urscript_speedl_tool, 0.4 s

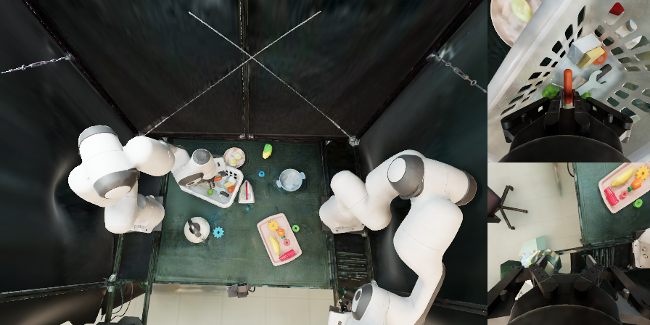R 344 1156 -190, 0 100 0, 20 0 98, 85. L -184 1327 400, -1 100 1, 31 1 -95, 18. Camera 1377, -1 94 35, 100 1 0

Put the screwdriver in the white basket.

speedl(in_tool([0.000, 0.000, 0.000, 0.00, 0.00, 0.00]), a=5) # right
rq_move(0) # right
speedl(in_tool([0.001, 0.000, 0.000, 0.00, 0.00, 0.00]), a=5) # left
rq_move(255) # left
